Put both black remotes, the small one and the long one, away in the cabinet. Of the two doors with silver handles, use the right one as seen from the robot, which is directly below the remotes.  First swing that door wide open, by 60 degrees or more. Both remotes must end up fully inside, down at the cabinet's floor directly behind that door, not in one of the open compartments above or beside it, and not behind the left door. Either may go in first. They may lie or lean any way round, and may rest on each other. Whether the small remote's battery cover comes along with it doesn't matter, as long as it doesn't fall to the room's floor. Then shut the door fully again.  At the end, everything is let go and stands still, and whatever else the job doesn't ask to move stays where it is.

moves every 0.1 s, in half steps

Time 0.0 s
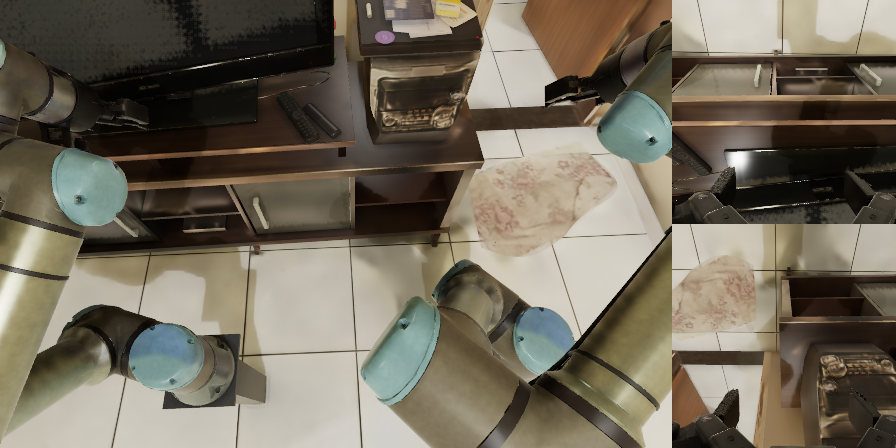C564 R605637375499586551400501497088 L402639366499587549400501497087

R478520498502500500474
R458542494502500500474
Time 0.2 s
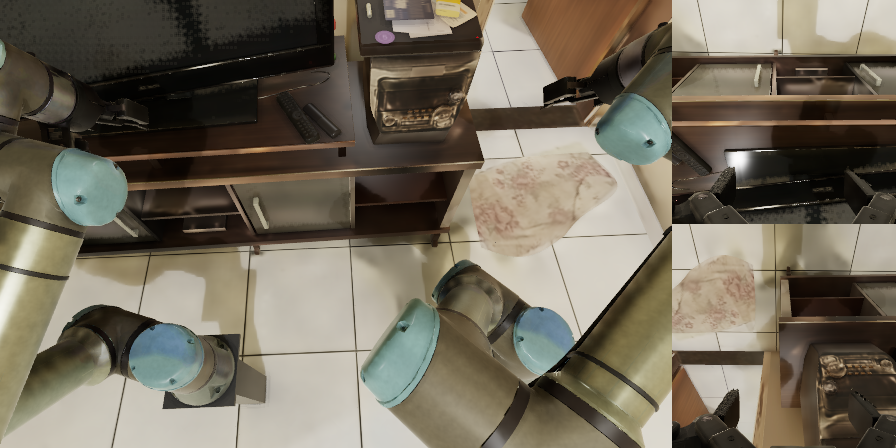C564 R604639375499586551400501497079 L402639366499587549400501497087

R425574490504500501475
R410588490504500501491
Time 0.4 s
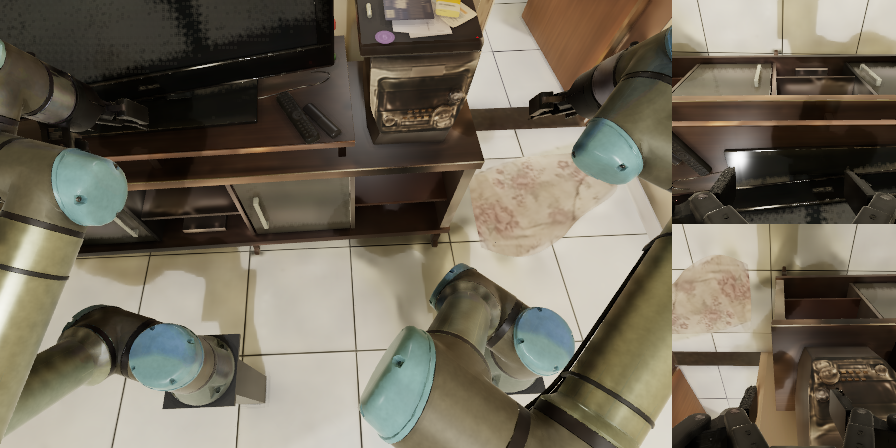C564 R597646374499586552400500497062 L402639366499587549400501497087

R391606486506498499500
R387610485506498499500
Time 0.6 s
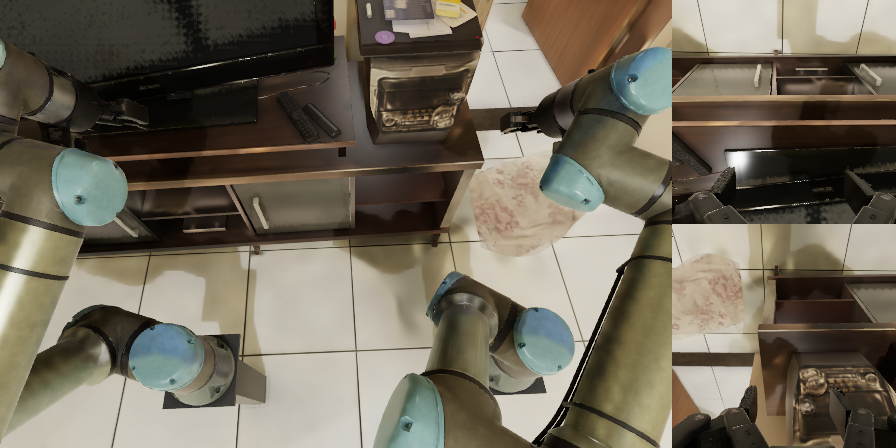C564 R587656373499585553400501496062 L402639366499587549400501497087

R383614485508498499500
R384612487508500501500
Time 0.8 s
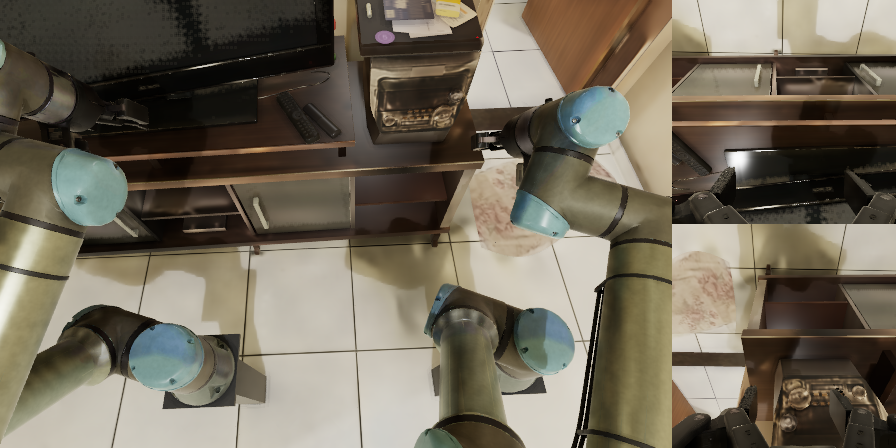C564 R579663372498584555400501496062 L402639366499587549400501497087

R382612487508500501500
R383614485
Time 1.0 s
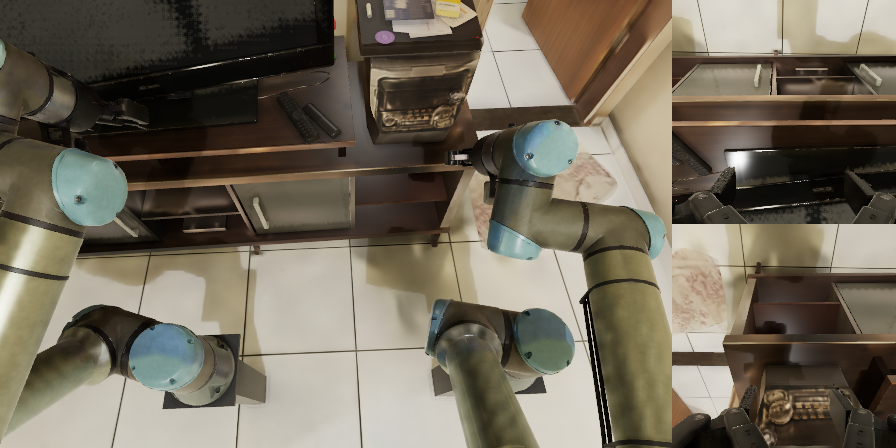C564 R566676370498582557400501496062 L402639366499587549400501497087

R383616485506498501500
R385616485506498501500
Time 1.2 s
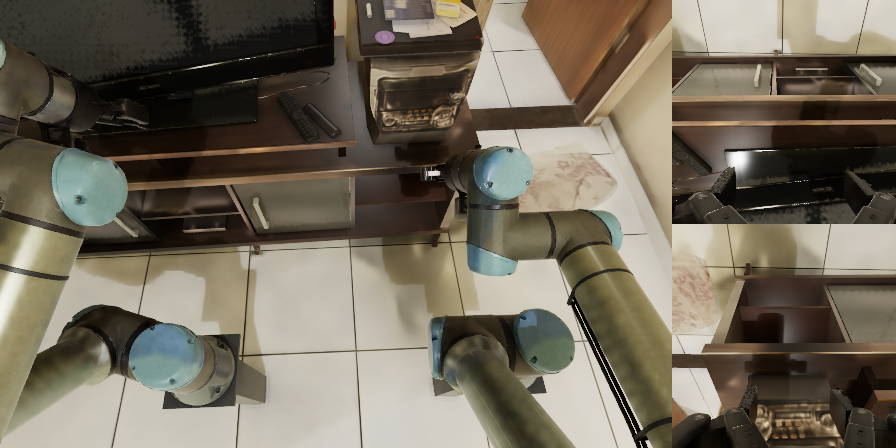C564 R558684369498581558400500496062 L402639366499587549400501497087

R384616487508498501500
R382616487
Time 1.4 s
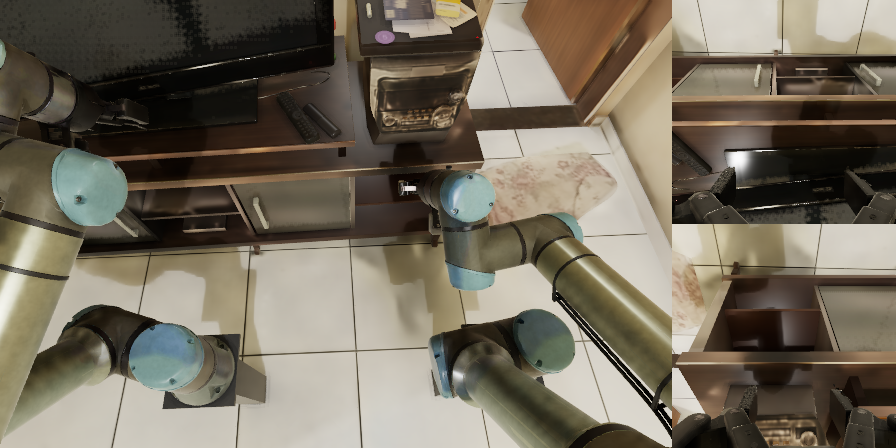C564 R545697368497579561400500495062 L402639366499587549400501497087

R382616489506500499500
R380614490506500499500
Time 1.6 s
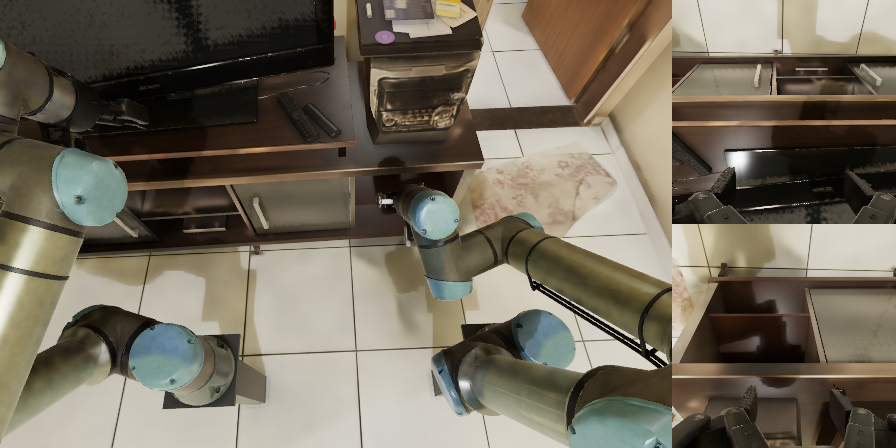C564 R534707367497578562400500495062 L402639366499587549400501497087

R379612494506500499500
R377610496506498501500
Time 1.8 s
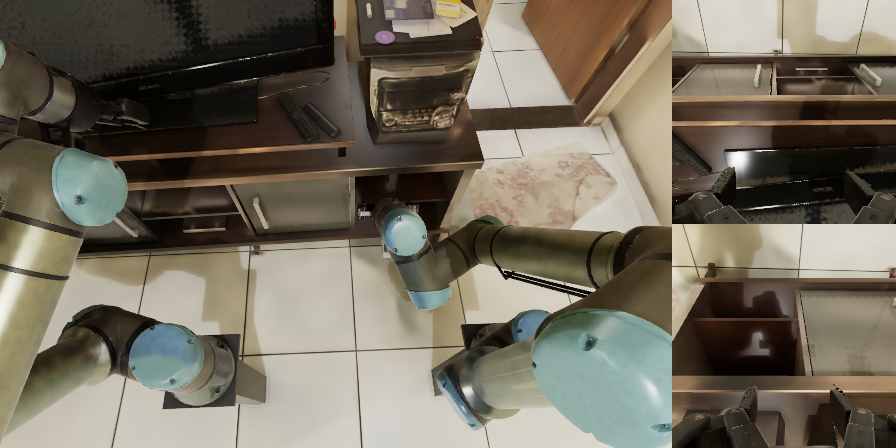C564 R523717366497577564400501495062 L402639366499587549400501497087

R376606502506498501500
R375606504508498499500
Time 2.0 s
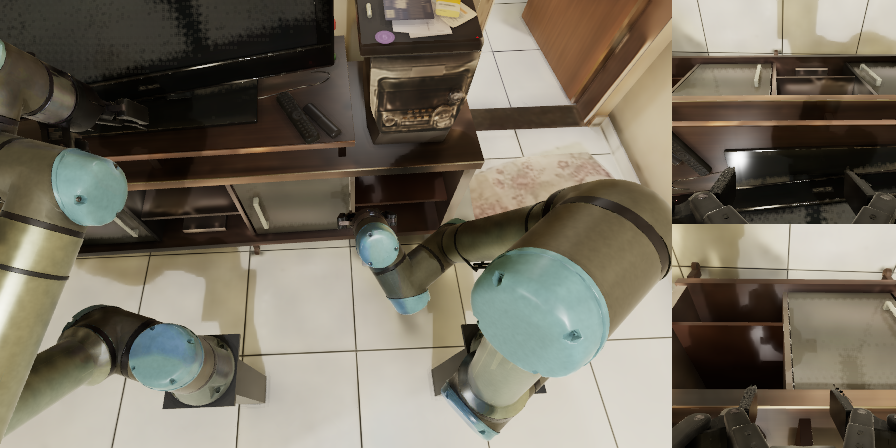C564 R512727367497576565400500494062 L402639366499587549400501497087

R372602509506500499500
R370600511508500499500
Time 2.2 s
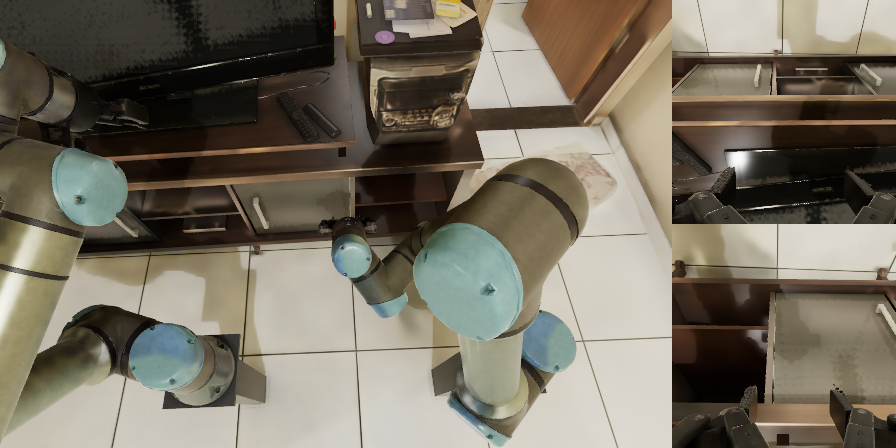C564 R501736368497574567400501494062 L402639366499587549400501497087

R369594517506500501500
R366594520508500499500
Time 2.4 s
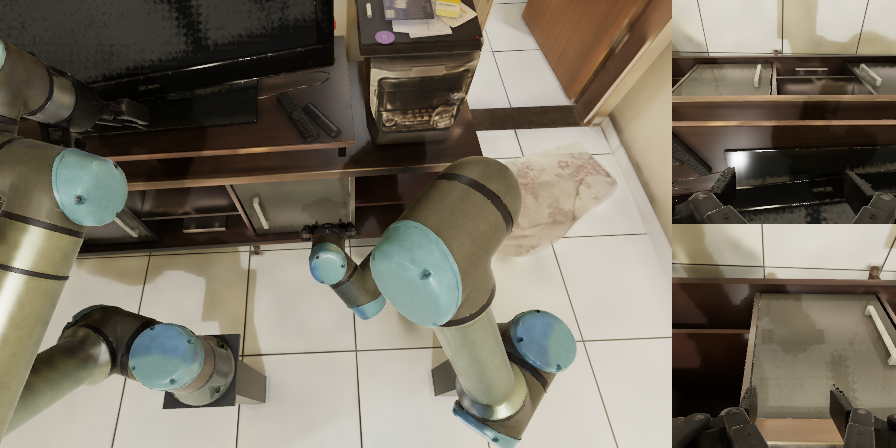C564 R489745369497573569400501494062 L402639366499587549400501497087

R365590528506500499500
R364588530506500499500
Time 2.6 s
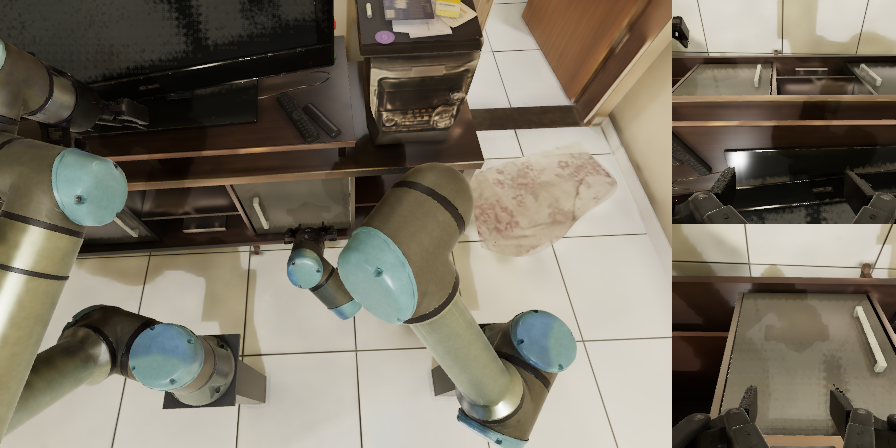C564 R476753372497571570400501494062 L402639366499587549400501497087

R365582536506500499500
R363580540506500499500
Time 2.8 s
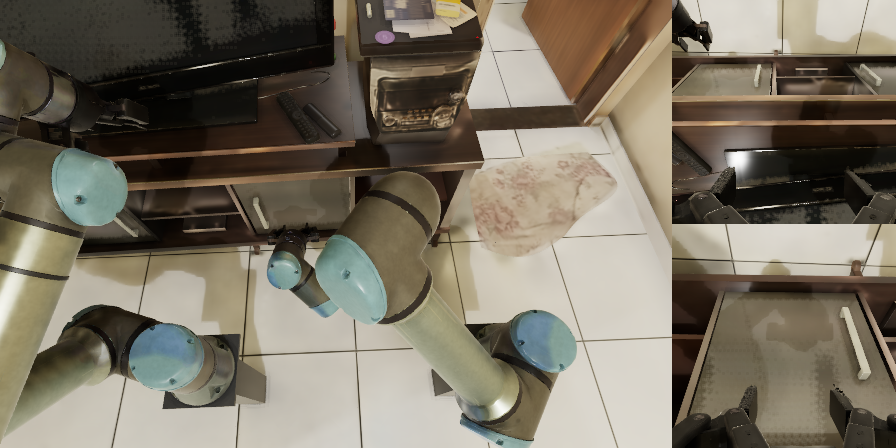C564 R464760375497570572400502494062 L402639366499587549400501497087

R362578542508500499500
R362578542506500499500
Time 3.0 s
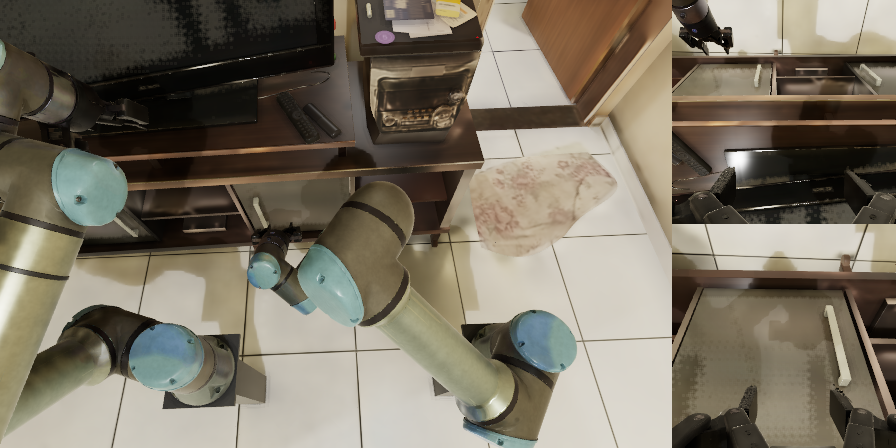C564 R452767379497568573400502494062 L402639366499587549400501497087

R375586552506500499500
R384592566506500499500
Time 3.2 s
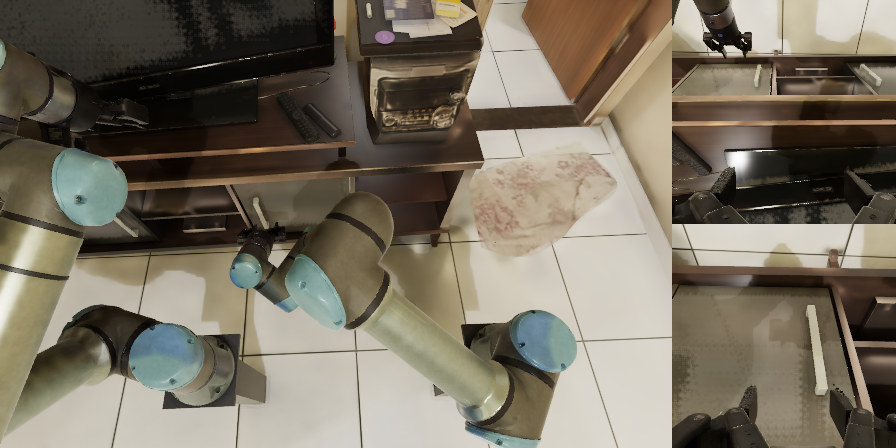C564 R443772382497567574400502494062 L402639366499587549400501497087

R418600583
R441598589
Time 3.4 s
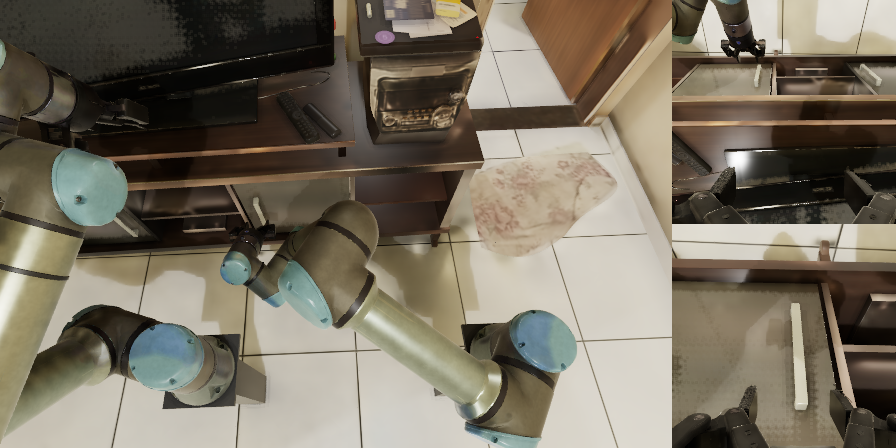C564 R433781389497565576400502494062 L402639366499587549400501497087

R473584582
R485568572
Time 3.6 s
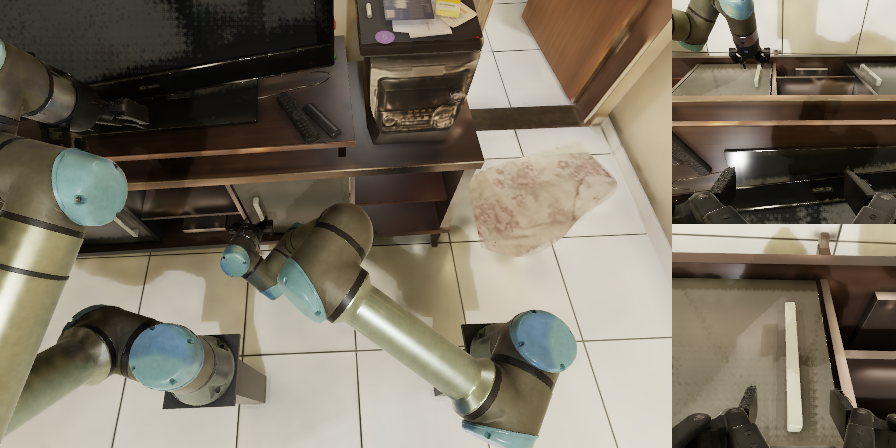C564 R430791399497565576400503494062 L402639366499587549400501497087

R499538540
R501518518
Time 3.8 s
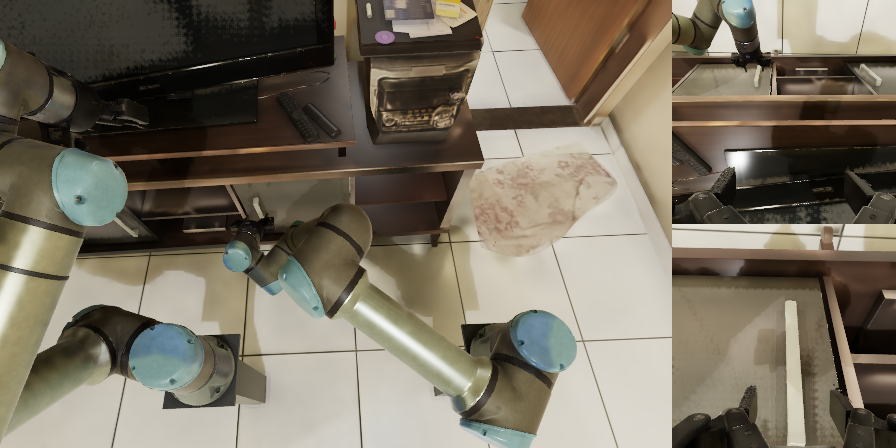C564 R430794403498565576400503494062 L402639366499587549400501497087

hold
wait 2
R498518520
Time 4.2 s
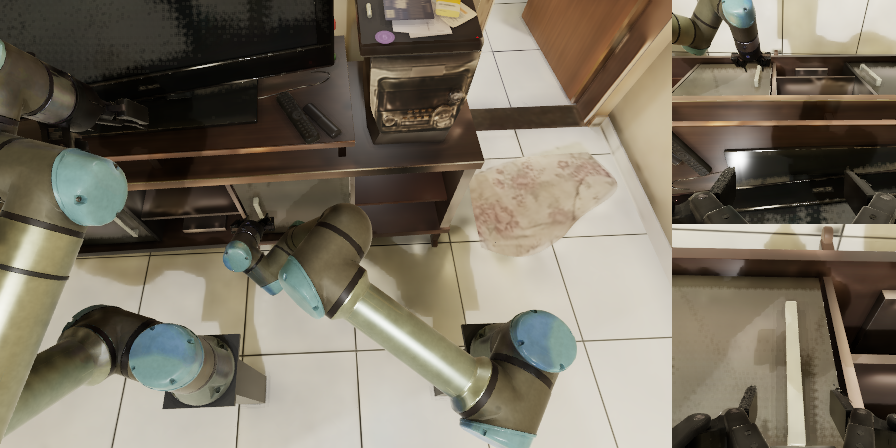C564 R430794403498565576400503494062 L402639366499587549400501497087

R495534540
R495544552
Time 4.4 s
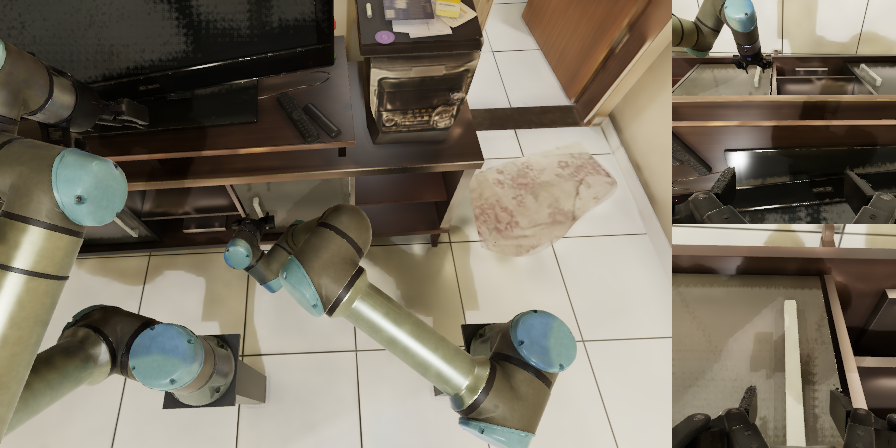C564 R429798407497565576400503494062 L402639366499587549400501497087

R495540548
R497532538
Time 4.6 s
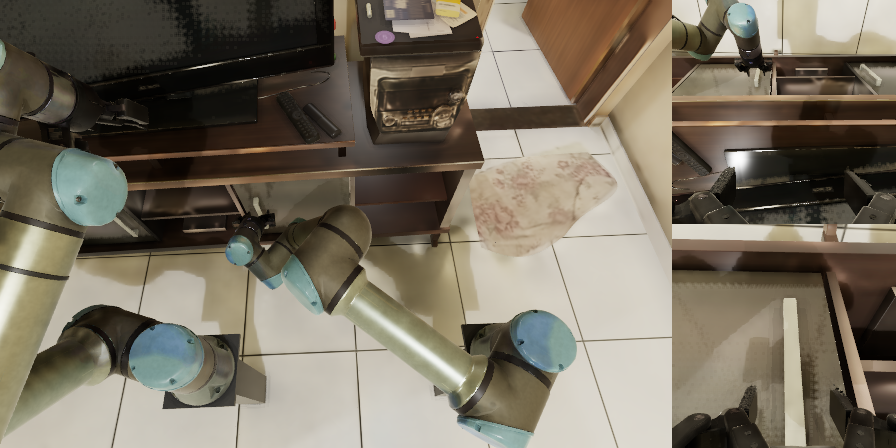C564 R429800410497565576400503494062 L402639366499587549400501497087

R498528532
R499516518
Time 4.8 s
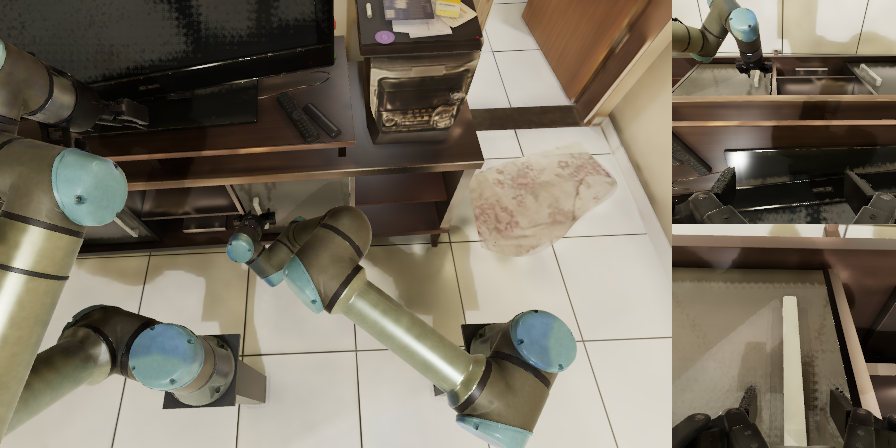C564 R429803413497565576400503494062 L402639366499587549400501497087

R500508510
hold
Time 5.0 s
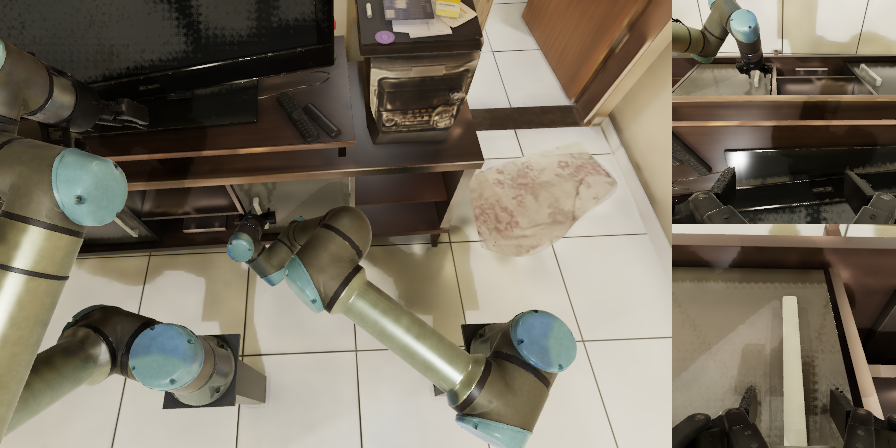C564 R428804414497566576400503494062 L402639366499587549400501497087

hold
hold
R500500500500498498460 L500500500500500500486
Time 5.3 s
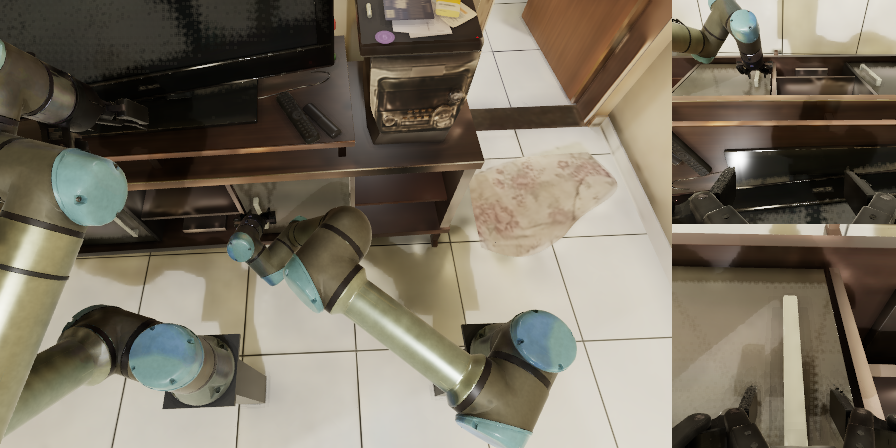C564 R429804414497565576400503494062 L402639366499587549400501497087

R500500500500498498460 L500500500500500500486
R500500500500500500460 L500500500500500500486
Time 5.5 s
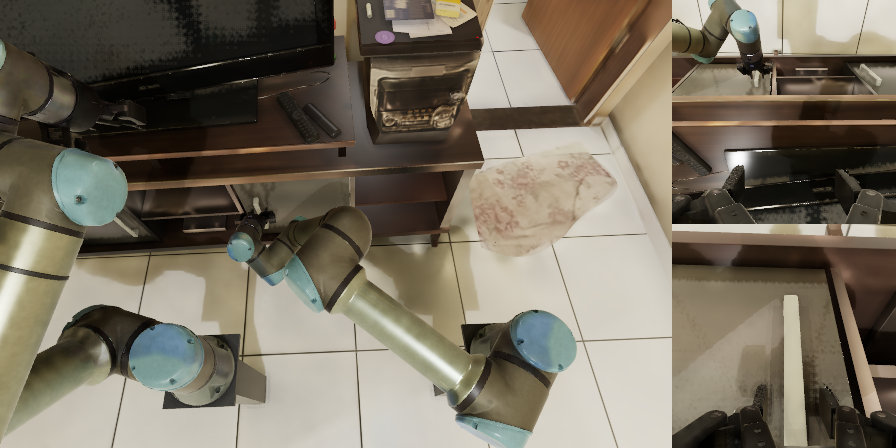C564 R428804414497565576400503494037 L402639366499587549400501497074

R500500500500500500460
R500500500500500500471
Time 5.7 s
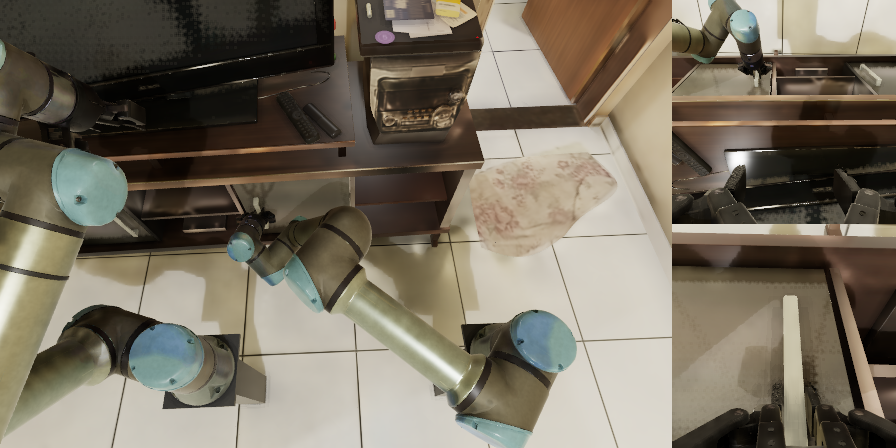C564 R428804414497566576400503494019 L402639366499587549400501497073

R500500500500500500479
R500500500500500500483
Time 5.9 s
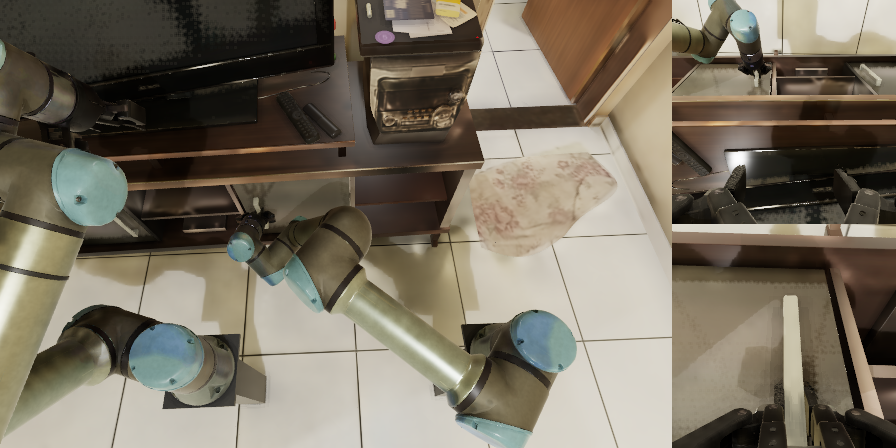C564 R428804414497566576400503494017 L402639366499587549400501497073

R500500500500500500483
R500500500500500500483
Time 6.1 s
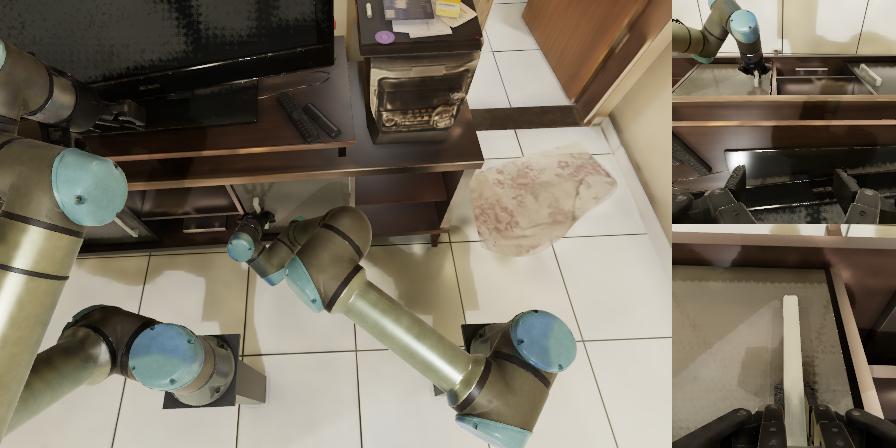C564 R428804414497566576400503494017 L402639366499587549400501497073

hold
hold
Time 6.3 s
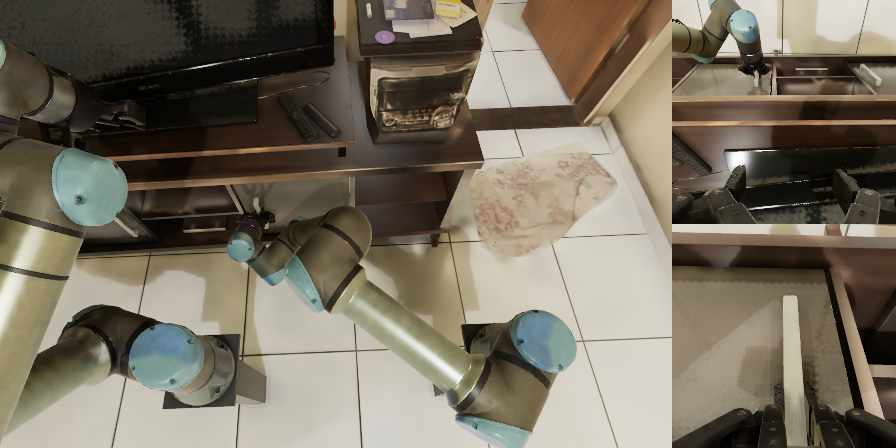C564 R428804414497566576400503494017 L402639366499587549400501497073

hold
hold
R504500476500492500490 L507506507
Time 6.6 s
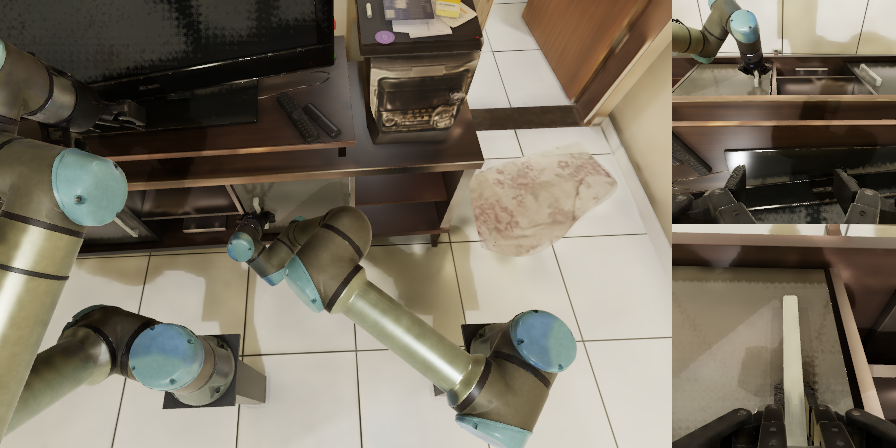C564 R428804414497565576400503494017 L402639366499587549400501497073

R507500452500482500490 L514512515502498500500
R517498420500470500490 L520518522502496500500
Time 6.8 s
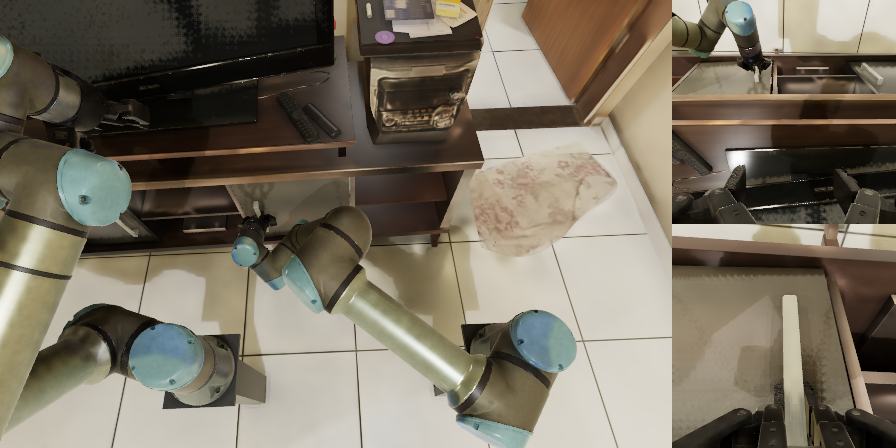C564 R429804409492565575401502487017 L403640368499587549400501497073

R523498407498466500490 L522520524502494500500
R534498392498462500490 L525524529502494500500
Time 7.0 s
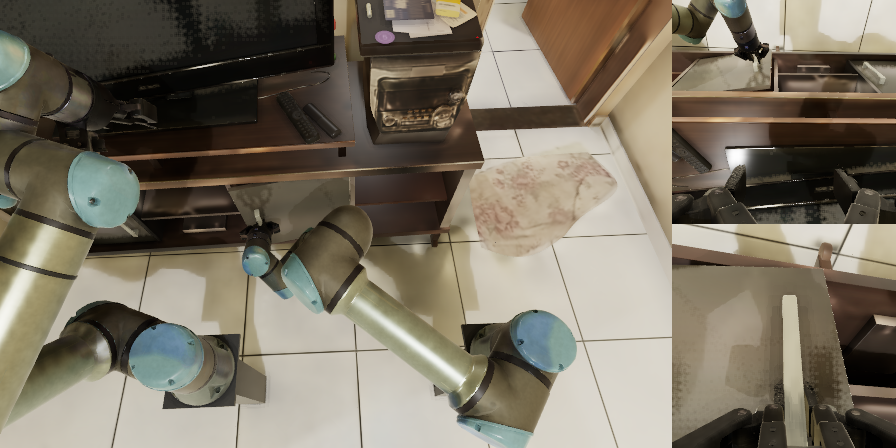C564 R431803400483566574403502476017 L405641370498587550400501495073

R540498391498460498490 L529528532502494500500
R550498393500458500490 L536532537504492501500
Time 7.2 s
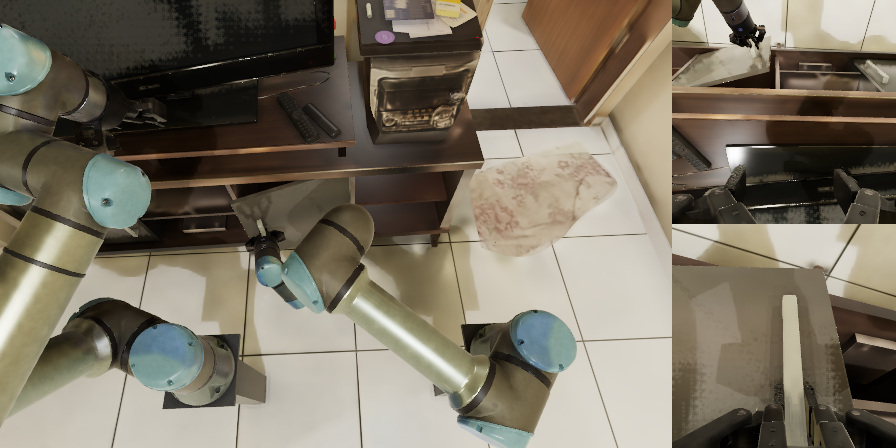C564 R435803390474566571407502464017 L408644373497586551400500493073

R556498396500458500490 L539534542504492501500
R563498402498458500490 L548542549504490501500
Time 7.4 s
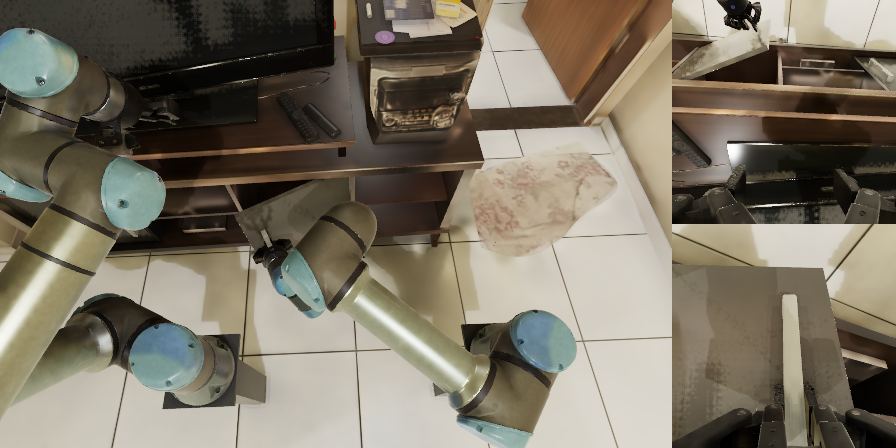C564 R440803380464566566413502451017 L412647377495585552400500490073

R568498407498460498490 L551546556504490501500
R575496412498460500490 L563554566506486501500
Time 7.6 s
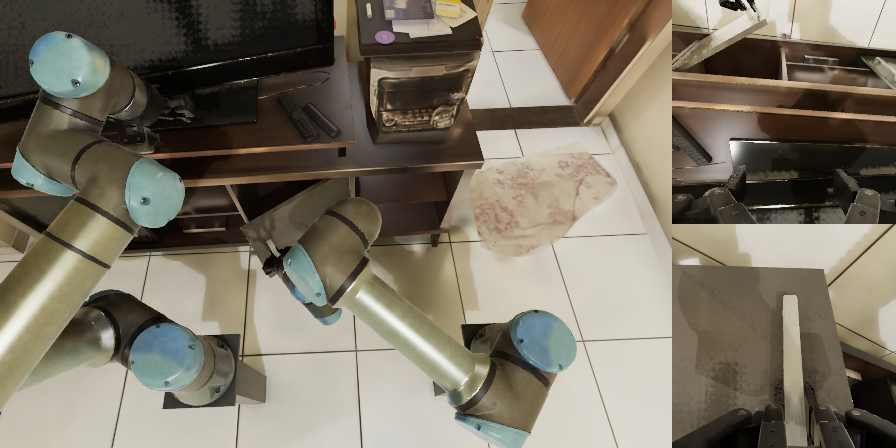C564 R446803372456566561420502440017 L417651382493585553401500487073

R581496415498460500490 L568560573506486501500
R588496420498458500490 L580570584508484501500
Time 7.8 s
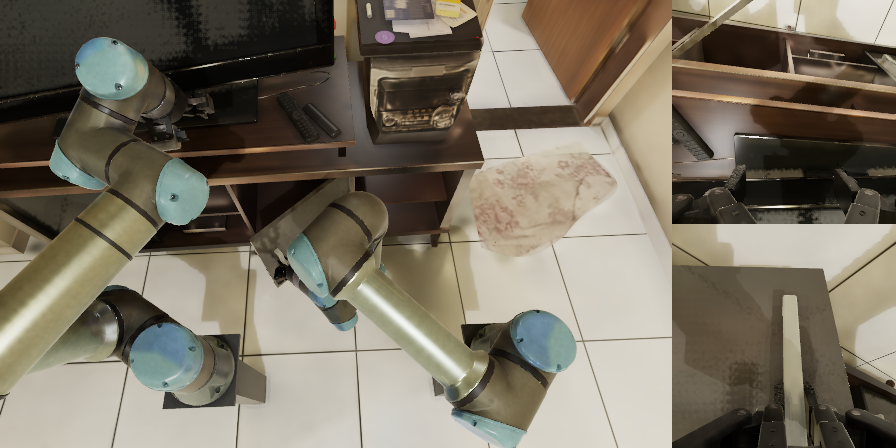C564 R453802364449567554428501430017 L423657389491584554402500482073

R593496427500458500490 L587576591508482501500
R597496434500460500490 L592580596508480503500
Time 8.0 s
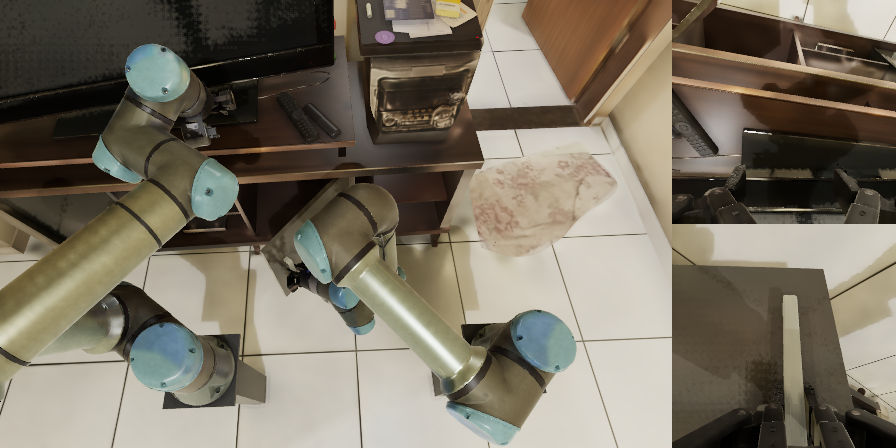C564 R461802357441566546438501421017 L431664397487582556403500476073

R600496441500460500490 L592582598508480503500
R605496448498460500490 L592578598508482503500
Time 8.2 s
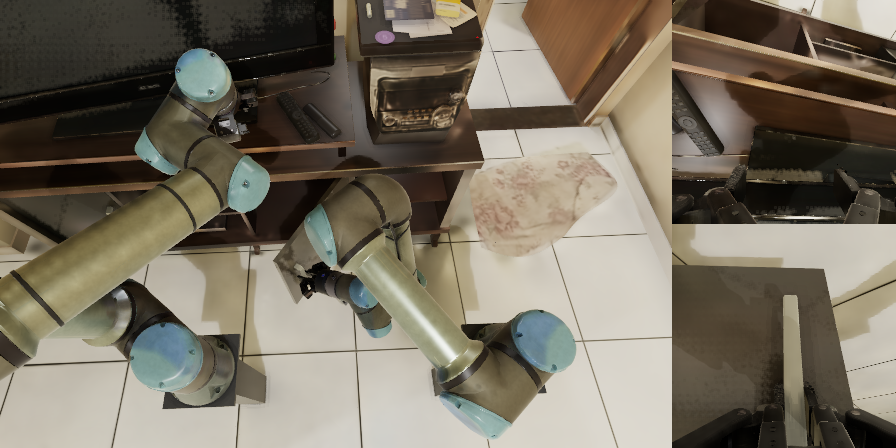C564 R470802351436567538449501414017 L439671406482581556404500470073

R608496455498460500490 L592578598510482502500
R612496464498460500490 L589574593508482503500
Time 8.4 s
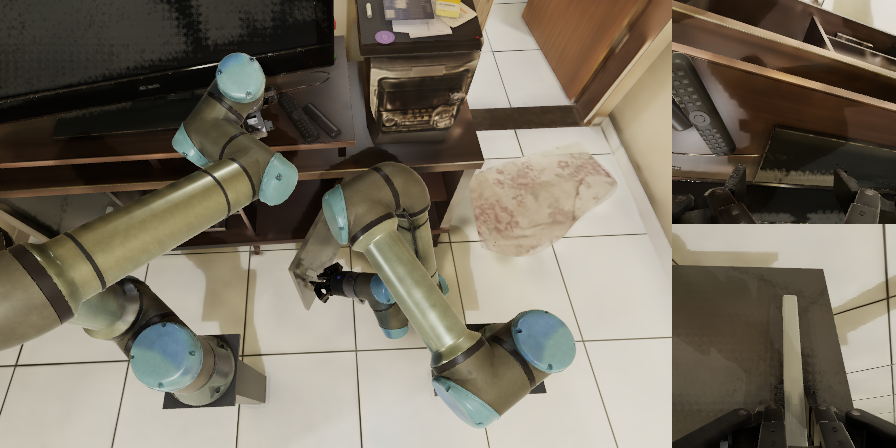C564 R477801348432567531458500409017 L445676413480579557406500466073

R613496470500460500490 L585572591508482503500
R610496477500462502490 L577564581506484503500
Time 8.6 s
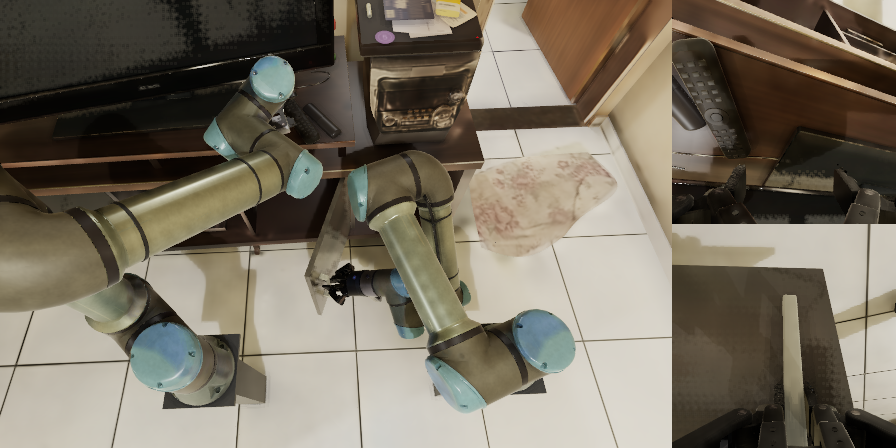C564 R487801344429567522470499404017 L453683421475578558408499461073

R604496486500464500490 L570558574506486501500
R587498493500470500490 L558548561506488501500
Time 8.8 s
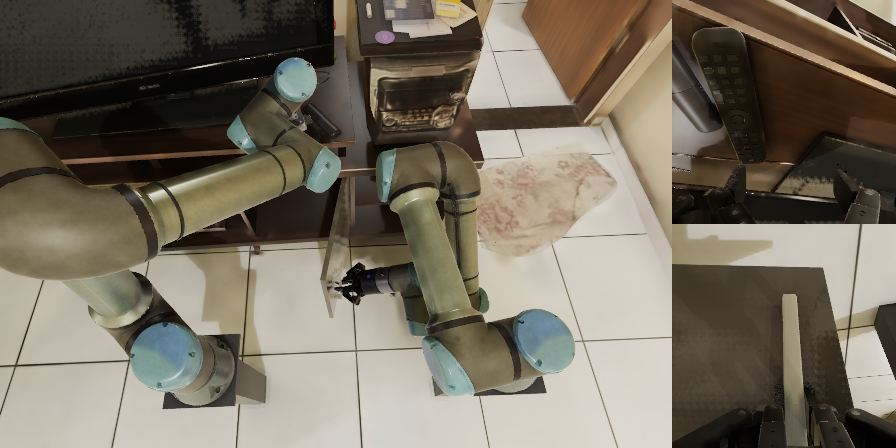C564 R499801342426566511484499401017 L461690429471576558410500456073

R571498499500476500490 L553544554506488503500
R538500503500488500490 L544536547504490503500
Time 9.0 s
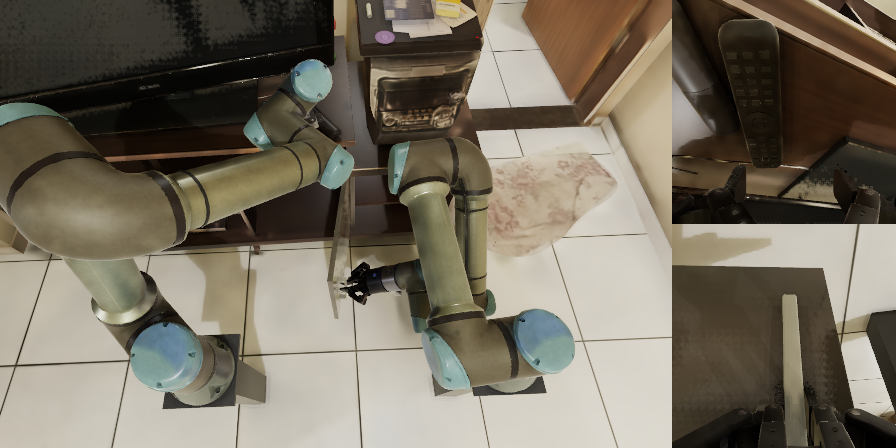C564 R501801342426567509486499401017 L464693433470575558411500454073

R500500500500500500490 L500500500500500500500
R500500500500500500490 L500500500500500500500
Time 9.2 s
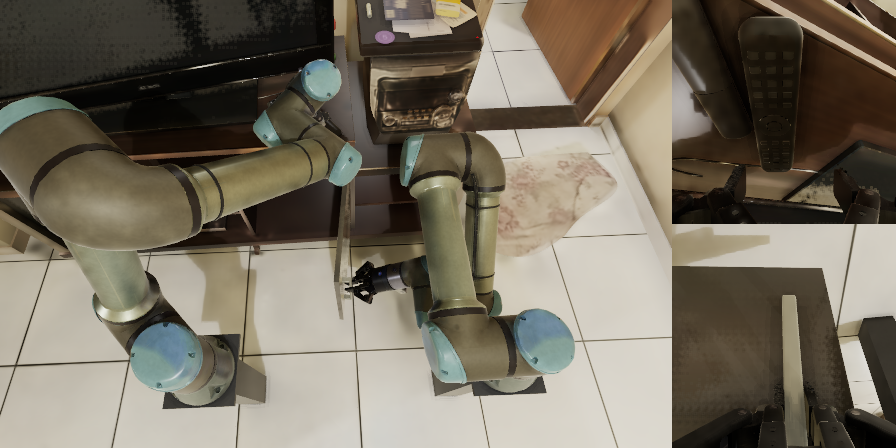C564 R505801342426567505491498400017 L467695436468575558412500452073

R486498499 L495498493
R512498500 L514510515
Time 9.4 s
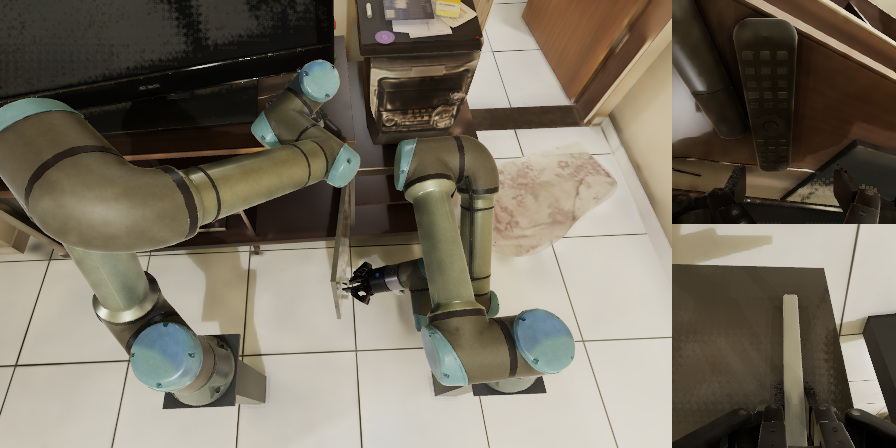C564 R503801342426566508489499401017 L467695435468575558412500452073

R500496500
R498496500
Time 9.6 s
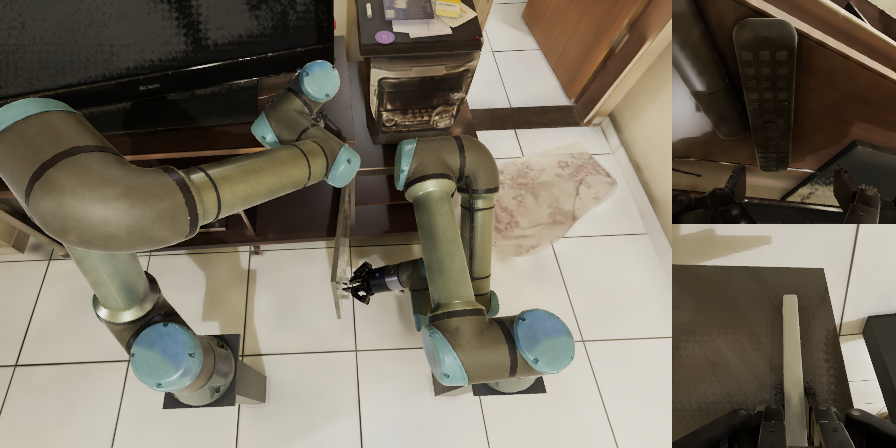C564 R503801342426566508489499401017 L467695435468575558412500452073

R498496500
R498496502
